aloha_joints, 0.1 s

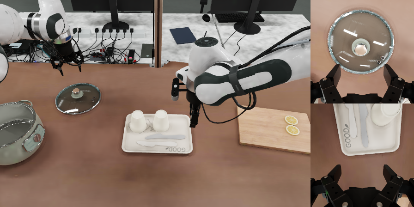R joints 12 14 31 -119 -10 132 -35, 430 -133 156, 2 0 -100, 99 -10 2, 87. L joints -19 34 12 -86 -8 119 -27, 698 422 174, 0 -1 -100, 38 -93 0, 78. Camera -208 6 874, 71 1 -71, 2 -100 0
[-0.333, 0.597, 0.214, -1.493, -0.136, 2.069, -0.471, 0.88, 0.218, 0.251, 0.534, -2.081, -0.174, 2.311, -0.610, 0.99]

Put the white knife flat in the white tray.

[-0.333, 0.597, 0.214, -1.493, -0.136, 2.069, -0.471, 0.89, 0.097, -0.014, 0.532, -2.282, 0.020, 2.265, -0.856, 1.00]
